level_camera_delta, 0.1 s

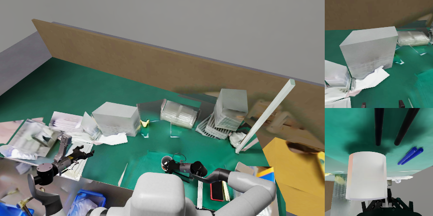R 29 1131 408, -75 60 27, -34 -1 -94, 4. L -424 933 431, 34 58 74, 92 -3 -40, 71. Camera 1217, 1 78 62, 100 -1 0

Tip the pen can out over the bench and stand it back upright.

R500493502501500501496
